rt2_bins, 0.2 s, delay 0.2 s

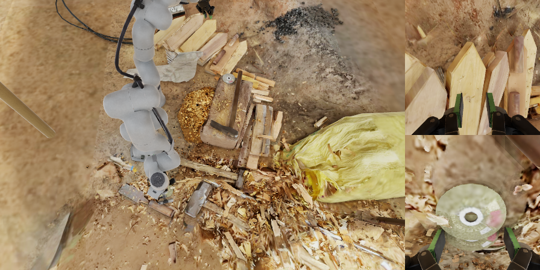R 58 -426 4, -4 20 -98, -98 -20 0, 88. L 405 675 282, 29 7 -95, 81 -55 21, 37. Camera 260 -875 1524, 3 45 -89, 100 -7 0

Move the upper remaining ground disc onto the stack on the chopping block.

0 128 128 128 128 128 128 0 128 128 128 128 128 128 149
